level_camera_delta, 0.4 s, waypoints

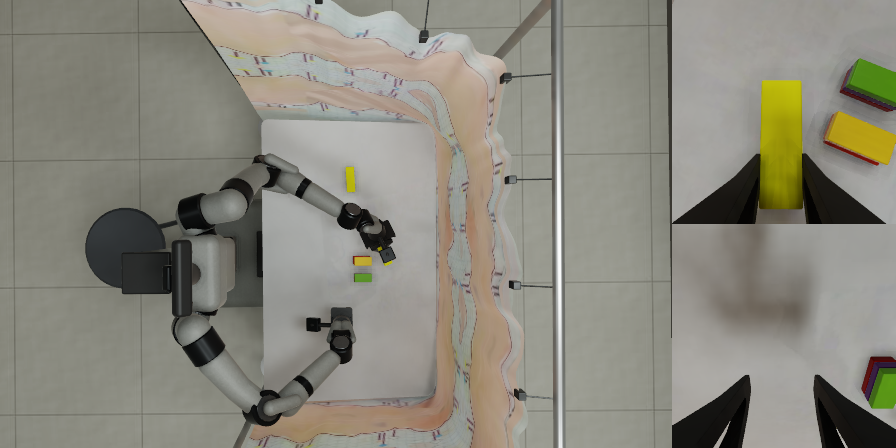R 2 1887 -300, 1 100 0, -1 0 100, 44. L 132 1916 -67, 21 83 -52, -92 -1 -40, 27. Camera 1991, -1 100 1, 100 1 0

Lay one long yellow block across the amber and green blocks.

R500500500500500500501 L461501465499526499473
